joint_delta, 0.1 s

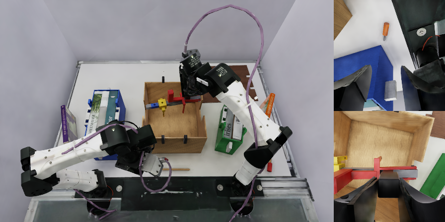R joints 42 98 117 -72 19 24, 317 -79 304, 65 14 -75, 20 -98 -1, 26. L joints -70 69 72 -86 4 41, 72 150 185, -2 -13 -99, -94 35 -2, 46. Camera -162 15 944, 51 -1 -86, -1 -100 0

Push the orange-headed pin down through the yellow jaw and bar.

R500500500500500500474 L447534418547438479497
